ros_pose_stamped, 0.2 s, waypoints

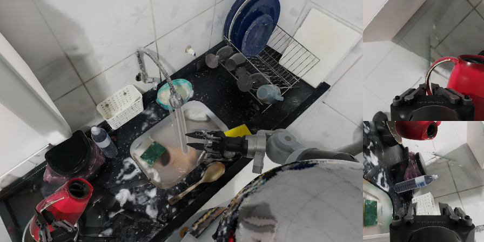R 311 -169 226, 77 62 -17, 32 -13 94, 45. L 399 288 306, 99 9 -7, 1 -70 -71, 11. Camera 85 62 985, 35 -30 -89, -66 -75 0
right_pose: {position: {x: 0.3108, y: -0.1690, z: 0.2261}, orientation: {x: 0.433, y: 0.631, z: 0.616, w: 0.187}}
right_gripper: {position: 0.0449}
left_pose: {position: {x: 0.3989, y: 0.2879, z: 0.3057}, orientation: {x: -0.688, y: 0.254, z: -0.615, w: 0.291}}
left_gripper: {position: 0.0115}

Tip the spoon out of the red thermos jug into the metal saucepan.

right_pose: {position: {x: 0.3128, y: -0.1433, z: 0.2330}, orientation: {x: 0.364, y: 0.666, z: 0.614, w: 0.217}}
right_gripper: {position: 0.0403}
left_pose: {position: {x: 0.3977, y: 0.2729, z: 0.3068}, orientation: {x: -0.709, y: 0.202, z: -0.635, w: 0.232}}
left_gripper: {position: 0.0000}
